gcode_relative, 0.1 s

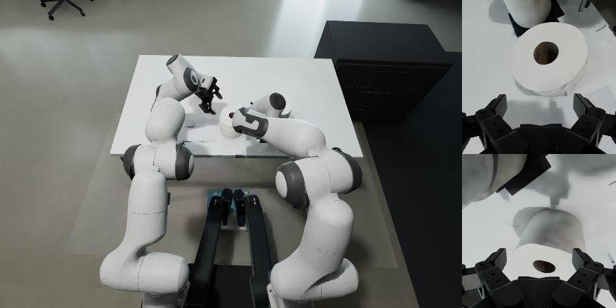R 717 -57 135, 45 29 -84, -81 54 -25, 84. L 789 88 139, 4 -54 -84, -92 30 -24, 85. Camera -109 13 1096, 54 0 -84, 3 -100 2

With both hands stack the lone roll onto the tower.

T1 G91 G1 X0.0 Y0.9 Z-12.4 A0.0 B0.0 C0.0 S83.9
T2 G91 G1 X-0.5 Y-2.4 Z-12.2
